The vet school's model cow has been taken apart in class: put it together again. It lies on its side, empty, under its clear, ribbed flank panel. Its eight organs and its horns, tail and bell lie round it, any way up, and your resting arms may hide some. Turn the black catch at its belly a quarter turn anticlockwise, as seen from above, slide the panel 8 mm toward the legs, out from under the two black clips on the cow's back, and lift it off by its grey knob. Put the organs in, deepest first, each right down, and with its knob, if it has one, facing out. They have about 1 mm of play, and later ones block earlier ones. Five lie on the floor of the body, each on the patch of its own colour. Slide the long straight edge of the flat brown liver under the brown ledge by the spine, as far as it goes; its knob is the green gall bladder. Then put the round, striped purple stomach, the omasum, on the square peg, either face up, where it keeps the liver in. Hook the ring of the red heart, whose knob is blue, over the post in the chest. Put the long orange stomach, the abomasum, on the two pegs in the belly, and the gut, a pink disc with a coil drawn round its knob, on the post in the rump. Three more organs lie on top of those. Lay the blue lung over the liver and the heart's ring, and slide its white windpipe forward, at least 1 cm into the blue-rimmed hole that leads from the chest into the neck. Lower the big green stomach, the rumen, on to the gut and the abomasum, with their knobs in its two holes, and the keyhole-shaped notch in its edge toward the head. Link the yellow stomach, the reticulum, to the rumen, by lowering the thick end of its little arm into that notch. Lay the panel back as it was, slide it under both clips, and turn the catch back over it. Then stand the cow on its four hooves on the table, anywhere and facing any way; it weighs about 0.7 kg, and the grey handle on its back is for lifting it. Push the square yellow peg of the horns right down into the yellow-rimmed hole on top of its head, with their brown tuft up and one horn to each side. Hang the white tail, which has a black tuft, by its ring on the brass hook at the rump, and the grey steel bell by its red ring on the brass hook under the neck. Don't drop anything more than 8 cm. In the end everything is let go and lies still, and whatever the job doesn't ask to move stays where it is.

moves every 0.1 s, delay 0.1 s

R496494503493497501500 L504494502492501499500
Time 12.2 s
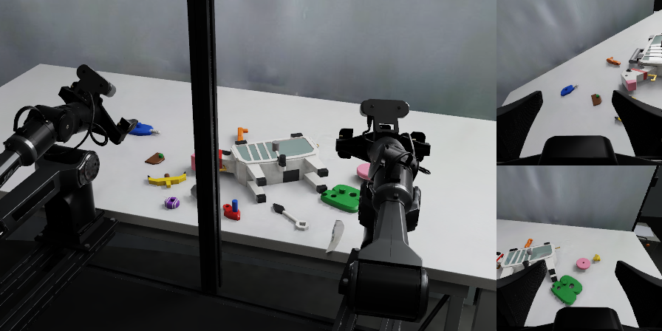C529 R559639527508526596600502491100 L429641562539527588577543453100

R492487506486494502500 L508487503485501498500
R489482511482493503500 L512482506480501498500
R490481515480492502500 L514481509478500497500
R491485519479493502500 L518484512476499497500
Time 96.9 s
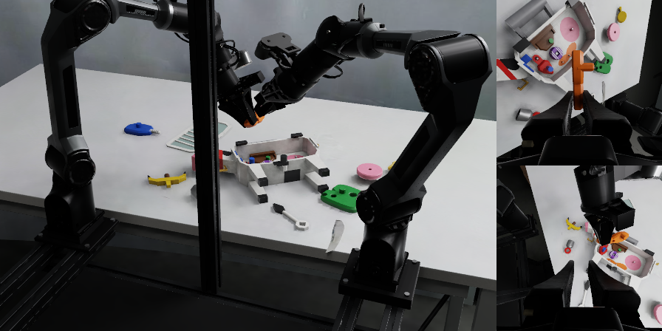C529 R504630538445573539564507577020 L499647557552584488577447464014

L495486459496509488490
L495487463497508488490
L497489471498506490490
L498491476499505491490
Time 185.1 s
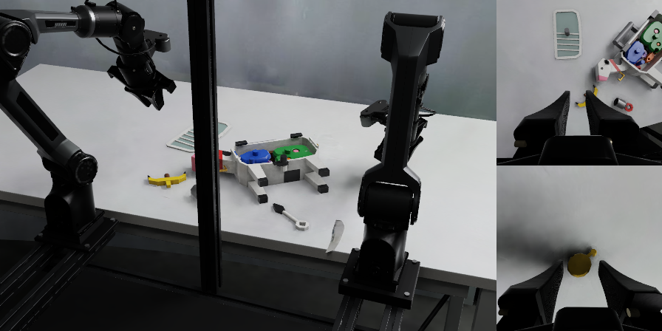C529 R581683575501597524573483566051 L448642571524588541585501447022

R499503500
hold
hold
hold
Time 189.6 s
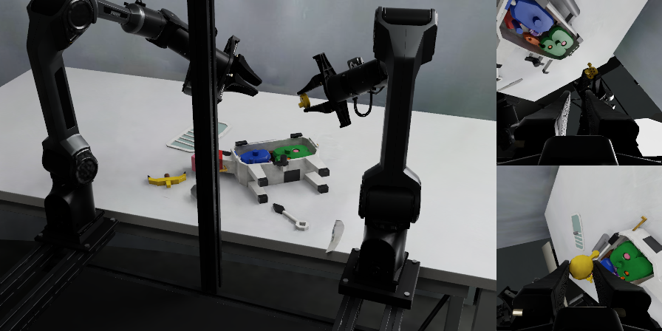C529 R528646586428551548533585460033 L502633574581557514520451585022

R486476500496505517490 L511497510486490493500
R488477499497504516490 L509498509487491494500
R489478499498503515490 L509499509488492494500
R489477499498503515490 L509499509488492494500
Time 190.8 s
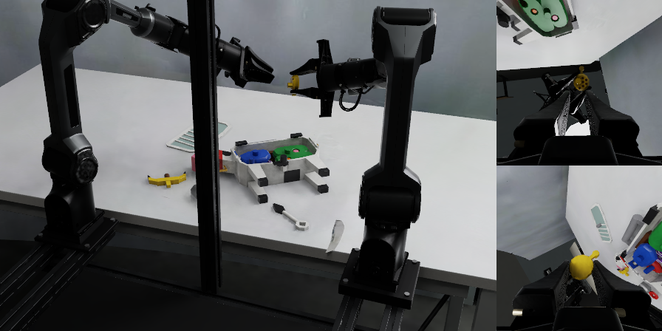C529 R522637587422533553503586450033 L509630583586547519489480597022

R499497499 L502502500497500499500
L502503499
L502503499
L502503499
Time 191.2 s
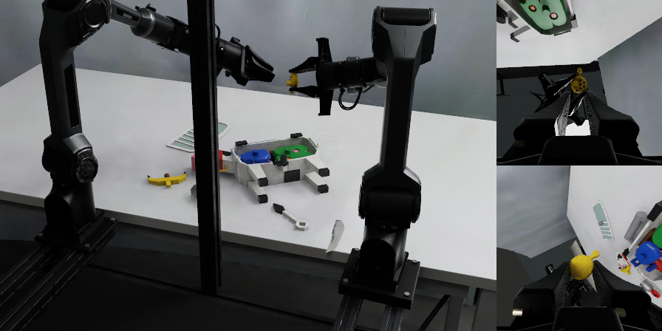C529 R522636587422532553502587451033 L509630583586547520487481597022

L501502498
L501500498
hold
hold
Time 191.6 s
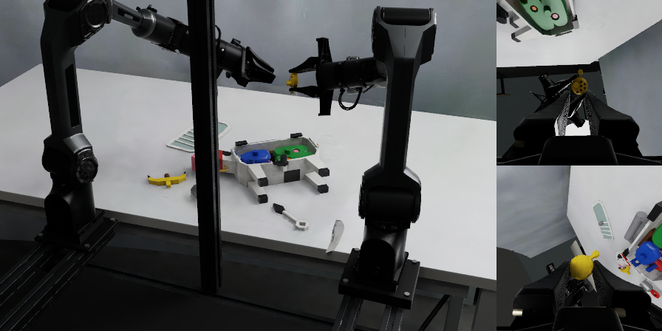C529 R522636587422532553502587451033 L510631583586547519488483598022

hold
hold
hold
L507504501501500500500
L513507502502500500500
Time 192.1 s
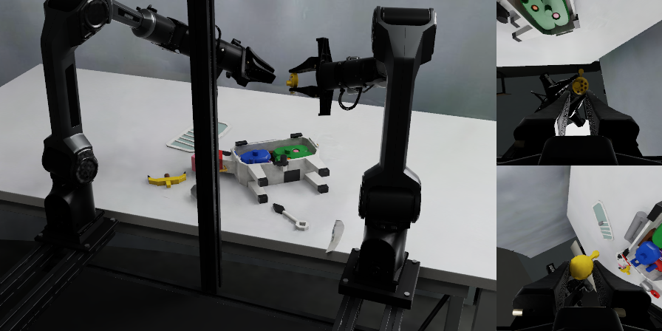C529 R522636587422532553502587451033 L510631583586547519488483598022

L515507503
L514507503503499501500
L512506503503499501500
L510505503503500501500
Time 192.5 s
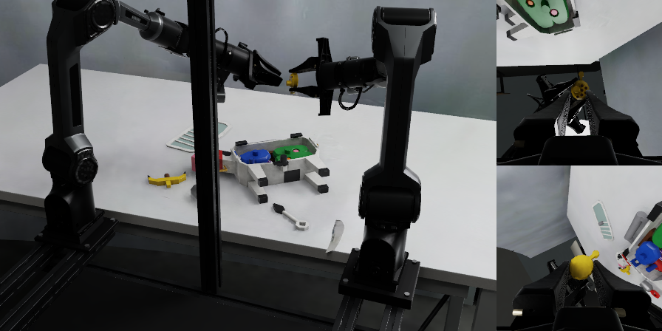C529 R522636587422532553502587451033 L514633584586547519487483598022

L509504502503500501500
L508504502
L508504501
L508505502
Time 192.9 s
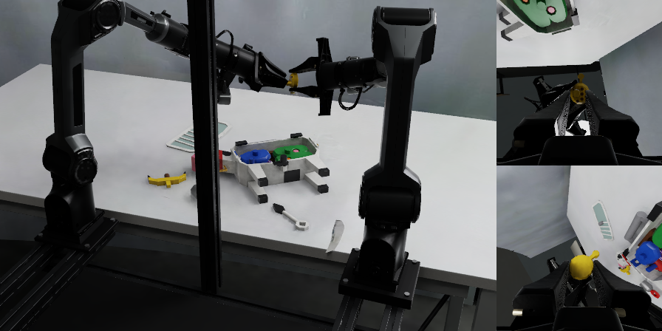C529 R522636587422532553502587451033 L517635585586547519487483598022

L506504501
L504502501
L502501500
hold
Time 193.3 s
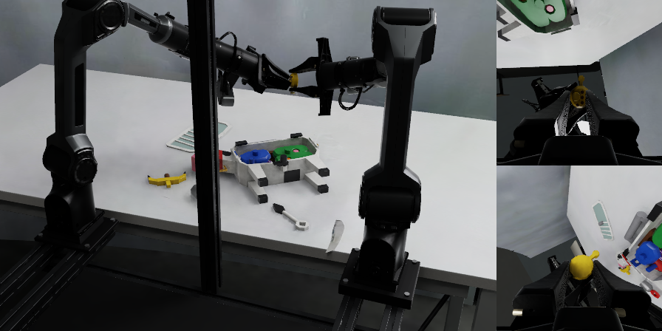C529 R522636587422532553502587451033 L518636585586547520487483598022

hold
hold
hold
hold
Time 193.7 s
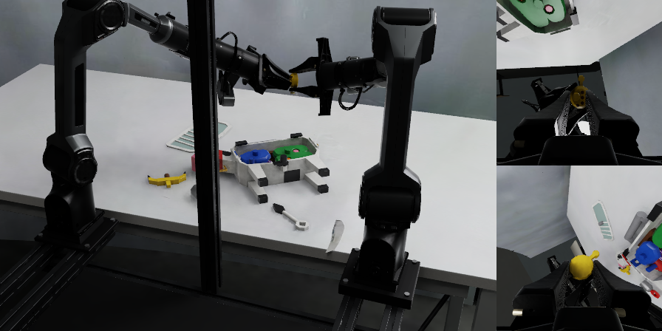C529 R522636587422532553502587451033 L518636585586547520487481597022

hold
L500500500500500500478
L500500500500500500478
L499500501500500500490
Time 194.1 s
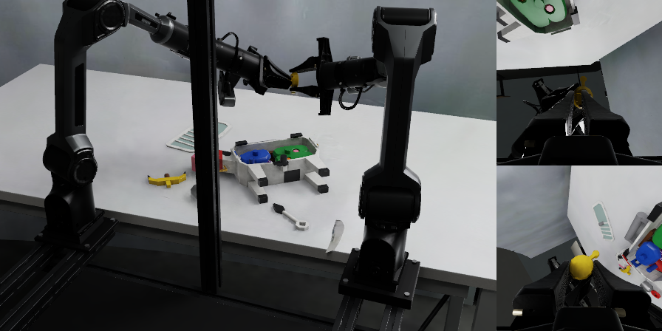C529 R522635587422532554502587451033 L519636584586547520488481597010

L499500502500499500490
L499500502500499500490
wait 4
R499500500500500500514
R499500500500500500511
R500500500500500500508
hold
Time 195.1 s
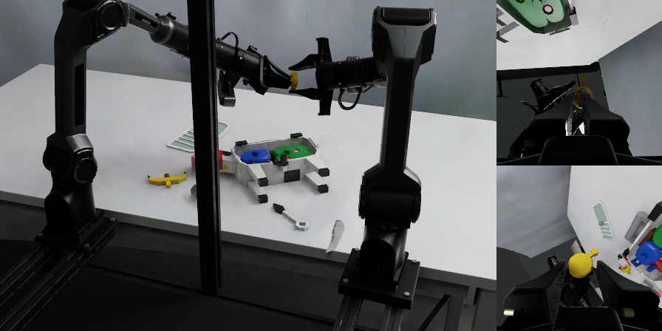C529 R522635587422532553502587451044 L519636585586547521487481597010

L500500498
L500500498
L500500498
L500500498
L500500498
L500500498
L500500498
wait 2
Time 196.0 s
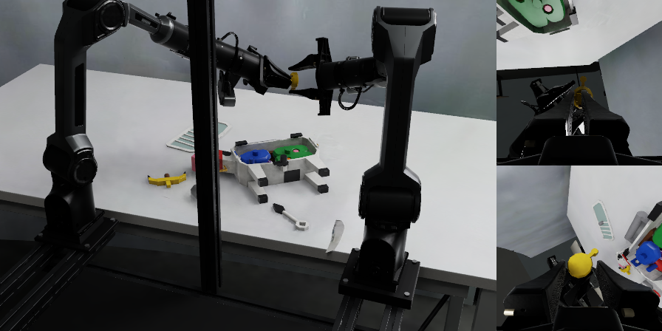C529 R522636587422532553502587451044 L519636585586547521487481597010

R510497492
R521493484
R520498473499496493500
R514505465498492486500
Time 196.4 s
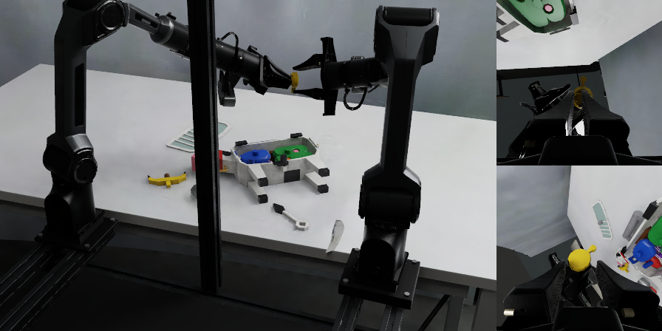C529 R525634584422532553503587451044 L519636585586547521487481597010

R507513462497490481500
R504517463497490479500
R506518466498491478500 L502499495507505502491
R510519469499492477500 L504499491513510504491
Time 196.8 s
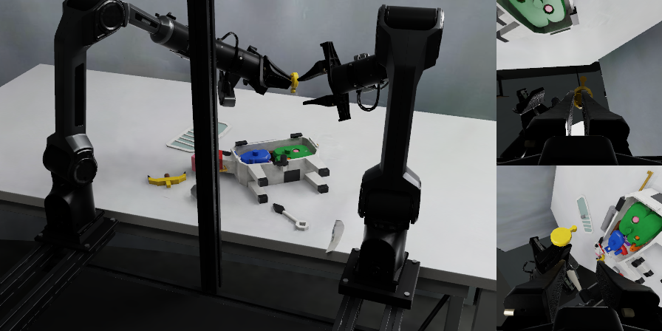C529 R527636571424548543526584452044 L519636585586547520488480597010

R514519472500493476500 L505498489518513505491
R516519473501493476500 L507495488520515505491
R520518476501494476500 L508493488521515505491
R522517477502494476500 L507492488521515505491
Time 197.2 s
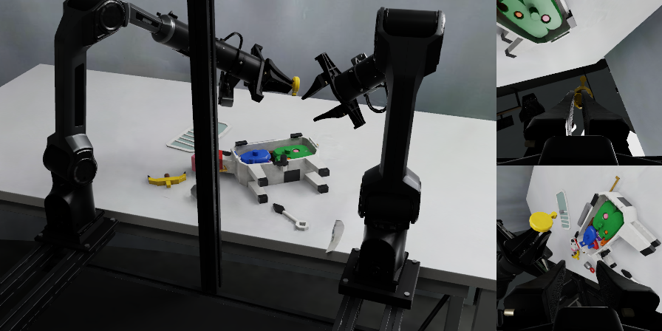C529 R531641561434566535552574457044 L519637582585549517502464593010

R525514480503495475500 L507493489521515505491
R527513481504495475500 L506493490521515505491
R530510484504496475500 L506492491521515504491
R531508486505496475500 L505493491521515504491
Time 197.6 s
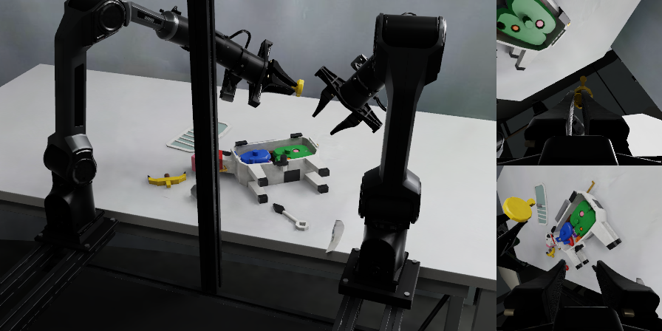C529 R538645552450581531573559465044 L521637578584552513521446582010

R533506488506496476500 L505492492522515504491
R534504489507496476500 L505492492522515504491
R534501491507496476500 L504492493522515504491
R535498493508497476500 L504492494522515504491
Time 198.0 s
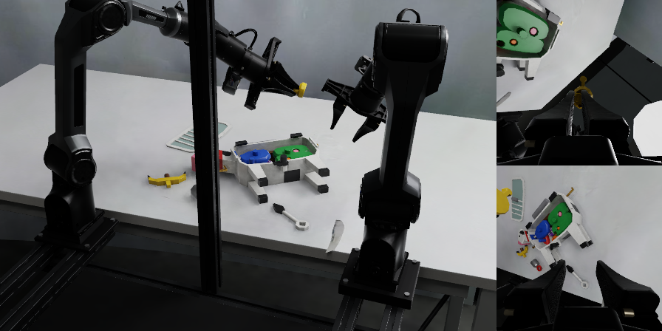C529 R547647546470590533588539474044 L522636575583555510537432563010

R535495495509497476500 L504492495522514504491
R535492496509497476500 L504491496522514503491
R535489498510496476500 L503492496522514503491
R535487499510496476500 L503492497522515504491
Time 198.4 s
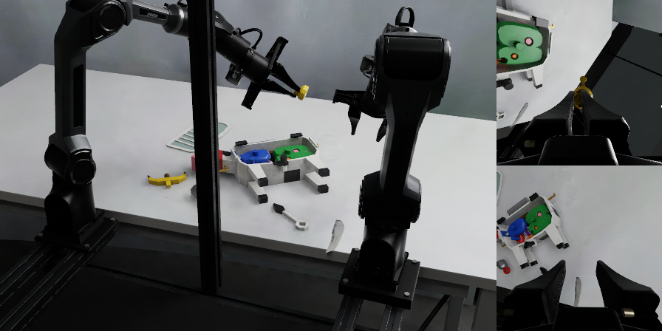C529 R558646542492592539597516482044 L523636572581558508550423540010

R524490502508498484500 L503495497522515505491
R513493504506499492500 L502497497522515505491
R505496506504500497500 L501501498521515505491
R502497506503500499500 L501502498521515506491
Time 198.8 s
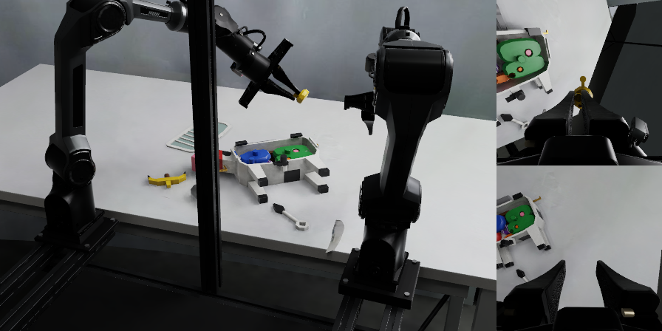C529 R565643541505590543599501486044 L522637570578562507561422513010

R502497507503501499500 L500505499520515507491
R502497507503501499500 L499508499520515507491
R502498506503501499500 L498512499519516508491
R501499504 L497515499518516509491
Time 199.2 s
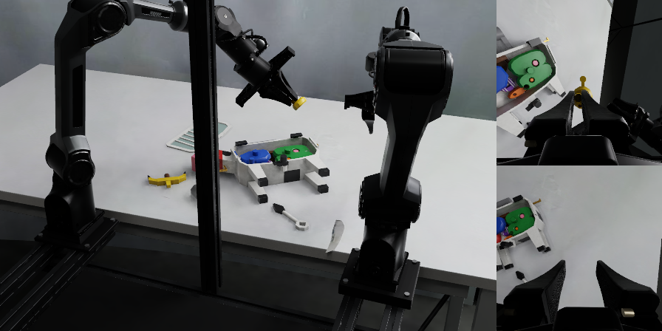C529 R565643541506589545599500486044 L521639569574567506567427486010

L496519498518516510491
L496521499517516510491
L495522499517517511491
L494523499516517511491
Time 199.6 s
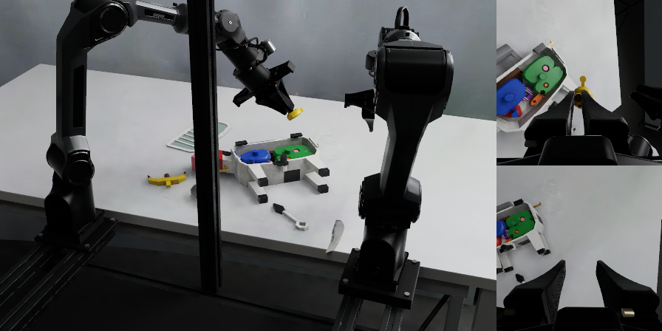C529 R565642542507588546599500485044 L519644567567574506569440460010

L493523499516517511491
L493522499515517511491
L493521500515517511491
L493520501515518511491
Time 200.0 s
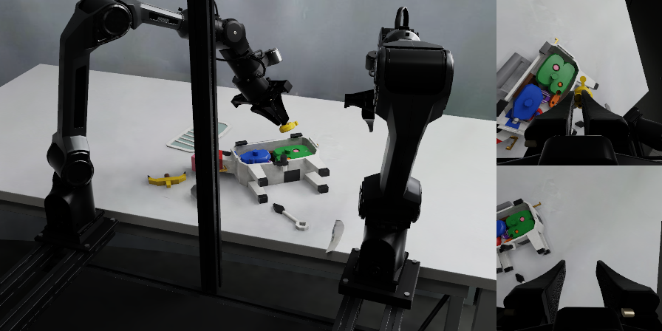C529 R565643542507588546599500485044 L516651567559581506566457438010

L492519501515518511491
L493519502514518511491
L493518502514518511491
L493517502514519511491
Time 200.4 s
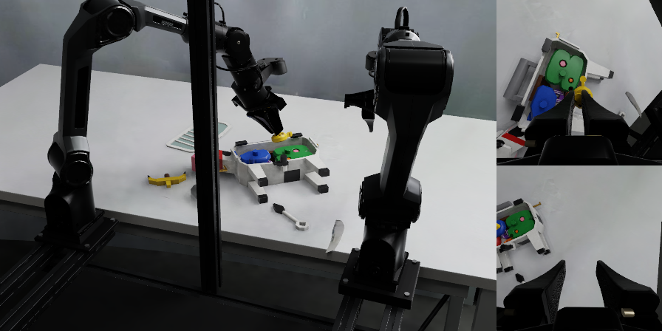C529 R565643542507588546599500485044 L513657567550586508556475421010

L493517502514519511491
L494516503514519511491
L496516502510514508491
L499514501507509505491
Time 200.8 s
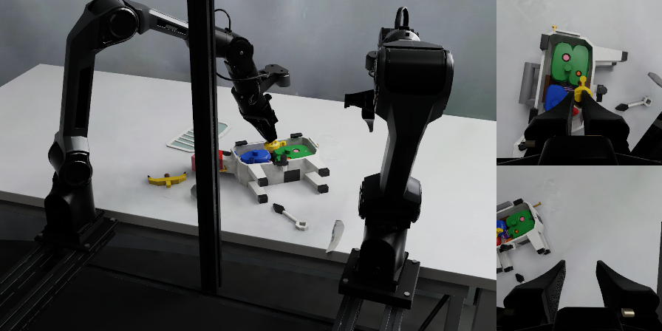C529 R565643542507588546599500485044 L510661567541591511540493409010

L501513500504506502491
L504511500503504501491
L505510501504504500491
L505510500504504500491
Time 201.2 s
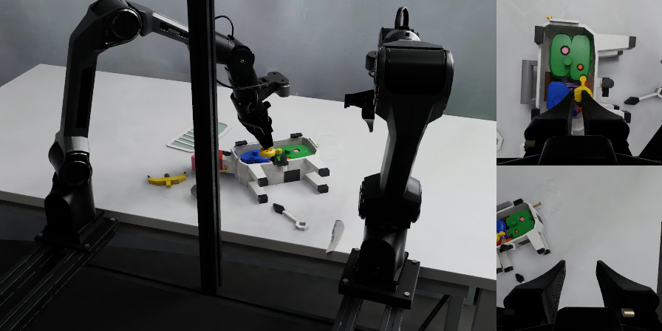C529 R565643542507588546599500485044 L508665567537592512534498406010

L505509500503503500491
L506506501
L506503501
L506501501
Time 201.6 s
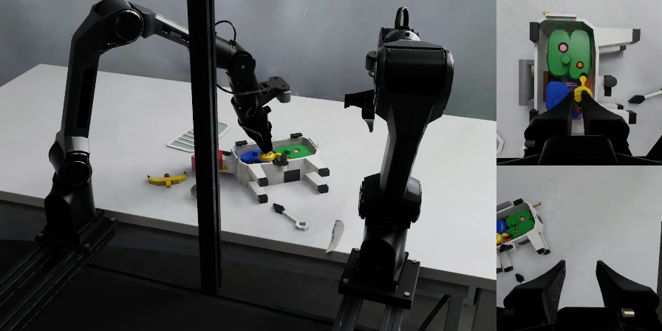C529 R565643542507588546599500485044 L508667567535593512532501405010

L506501501
L506501501
L506501501
L504500501
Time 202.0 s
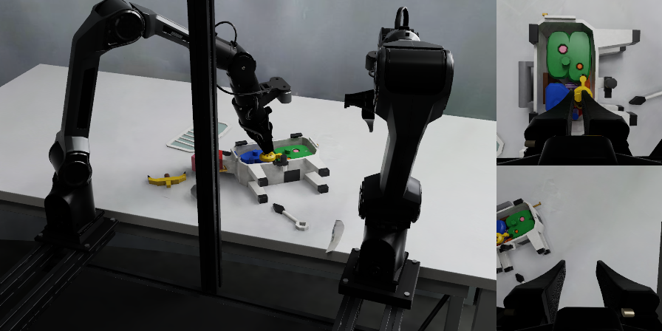C529 R565643542507588546599500485044 L508668567536592513531501405010

L502500500
hold
hold
hold
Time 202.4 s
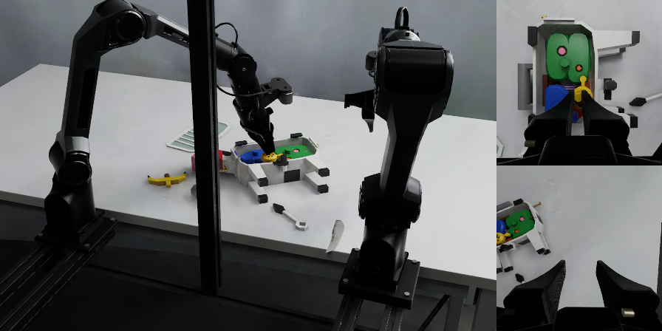C529 R565643542507588546599500485044 L509668567536592513530501405010

hold
L500500500
L500502500
L500503500
L500504500
L499505499
L499506498
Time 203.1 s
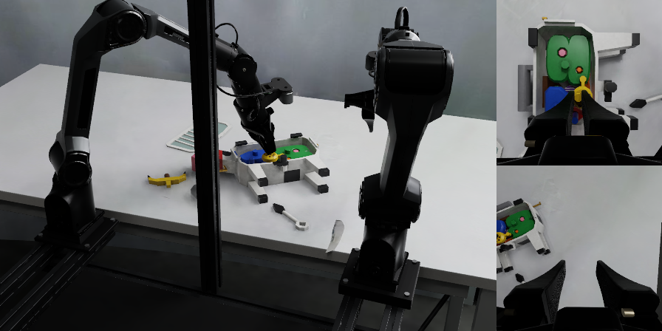C529 R565643542507588546599500485044 L510668567537592513531501405010

L498508498
L498510499
L498509499
L498509499
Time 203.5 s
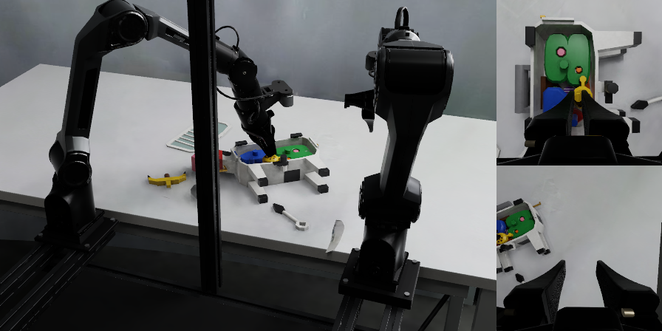C529 R565643542507589546599500485044 L510669567538592514531502405010

L496512499
L496514499
L495513498
L494512498
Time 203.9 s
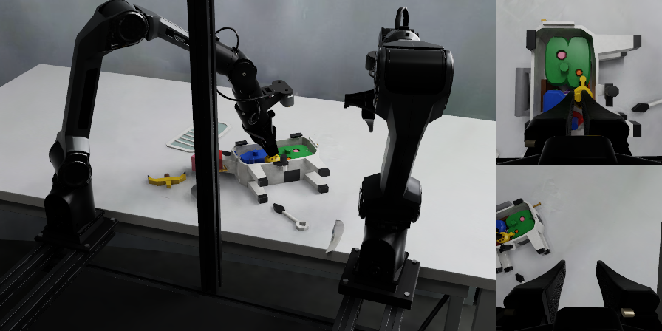C529 R565643542507589546599500485044 L511670567539591515531502405010

L494512498498500503491
L494512498498500503491
L494513497499501503491
L493513498499500503491
L494512498499500503491
L494512498498500503491
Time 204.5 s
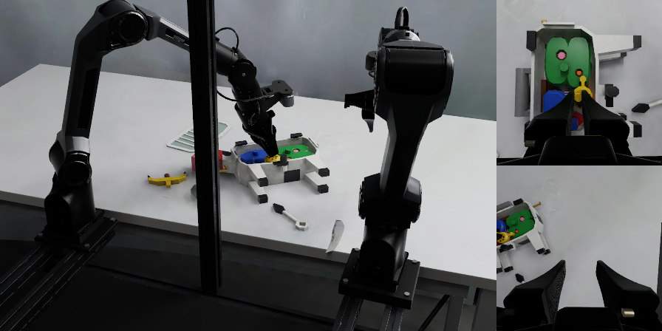C529 R565643542507589546599500485044 L511670567540591515531502405010

L494512498498500503491
L494512498498500503491
L494512498499500503491
L494512498499500503491
L494512498498500503491
L494506498498500503491
L494501498498500503491
L493496499499500503491
L493491499499500503491
L494492500499500503491
L495493500
L496493500
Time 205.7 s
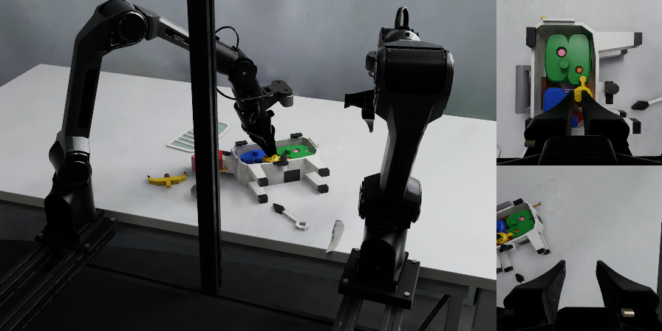C529 R565643542507589546599500485044 L510670567537592514531502405010

L498493501
L499492501
L500492501
L501494501
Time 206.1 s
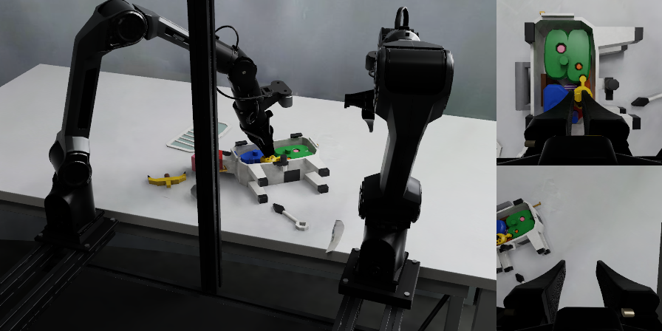C529 R565643542507589546599500485044 L509669567536592513530502405010

L501496500
hold
hold
hold
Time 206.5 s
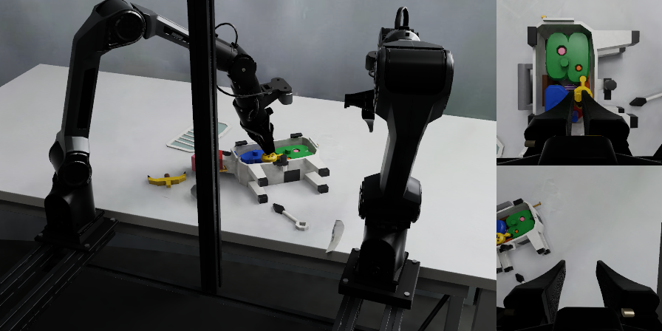C529 R565643542507589546599500485044 L509668567537592513530502405010

hold
L500503500
L500506500
L500506500
L500505500
L500505500
L500506500
L499506499
L500506499
L499506500
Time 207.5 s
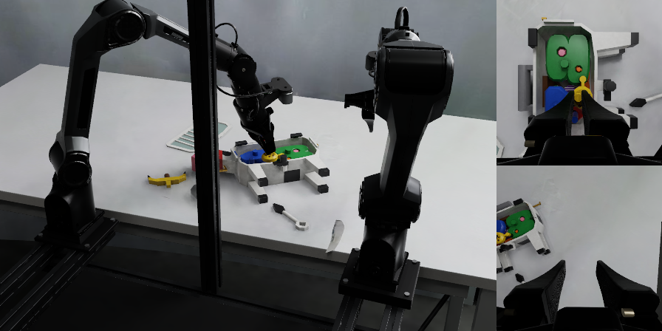C529 R565643542507589546599500485044 L509668567537592514530502405010

L499505500
L499504500
L499502500
hold
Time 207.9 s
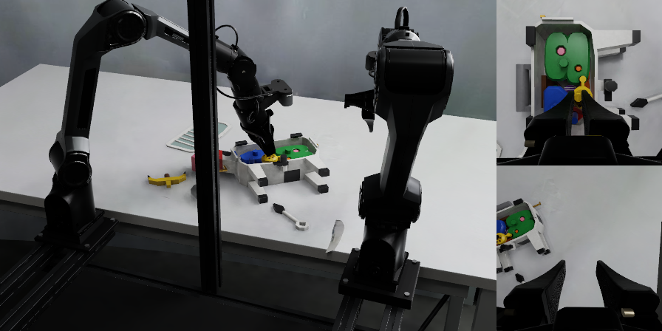C529 R565643542507589546599500485044 L509669567537592513530502405010

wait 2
L500502500
L500503501
L499505501
L500507500
L500506501
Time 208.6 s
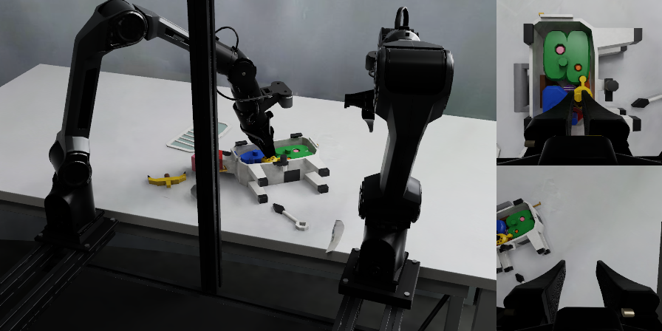C529 R565643542507589546599500485044 L509670566537592513530502405010

L500506501
L500507501
L500507501
L500504501
